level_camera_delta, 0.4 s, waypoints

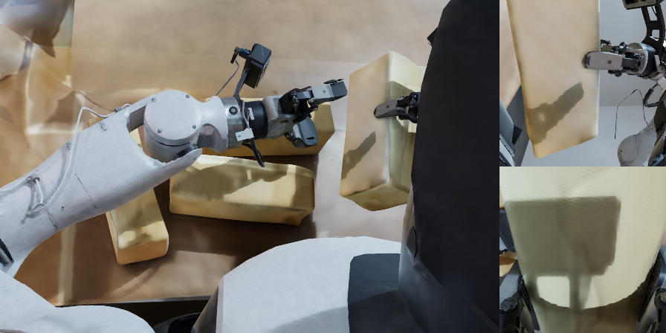R 367 636 379, -40 89 23, 89 44 -12, 87. L 252 623 385, 97 -1 25, 0 -100 0, 114. Camera 847, 18 90 40, 98 -20 0

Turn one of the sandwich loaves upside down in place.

R487485514505494536459 L500500500500500500499
